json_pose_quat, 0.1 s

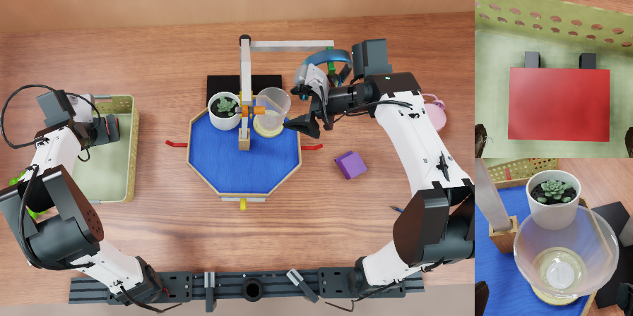R 374 -90 211, 16 81 -57, 96 -27 -12, 89. L 399 410 54, 45 8 -89, 18 -98 0, 93. Camera 33 31 895, 32 0 -95, -2 -100 -1
{"right": {"position": [0.374, -0.090, 0.211], "rotation": [0.321, -0.722, -0.511, -0.338], "gripper": 0.089}, "left": {"position": [0.399, 0.410, 0.054], "rotation": [0.022, -0.968, -0.087, -0.235], "gripper": 0.093}}

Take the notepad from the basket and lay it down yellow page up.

{"right": {"position": [0.378, -0.097, 0.236], "rotation": [0.317, -0.706, -0.519, -0.364], "gripper": 0.090}, "left": {"gripper": 0.094}}
